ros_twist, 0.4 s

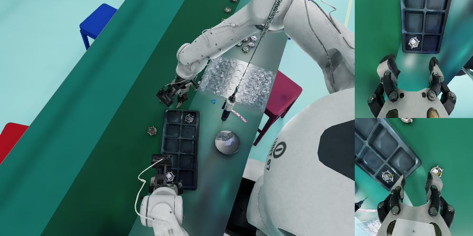R 470 -241 49, 16 38 -91, 93 -38 0, 55. L 338 96 107, 16 -38 -91, -92 -40 0, 80. Camera 258 186 962, 16 -37 -92, -91 -41 0

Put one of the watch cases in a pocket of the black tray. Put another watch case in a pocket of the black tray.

right_twist: {linear: {x: 0.080, y: -0.021, z: 0.000}, angular: {x: 0.00, y: 0.00, z: -0.62}}
right_gripper: {position: 0.056}
left_twist: {linear: {x: -0.012, y: 0.050, z: 0.054}, angular: {x: -0.01, y: -0.01, z: 0.08}}
left_gripper: {position: 0.080}
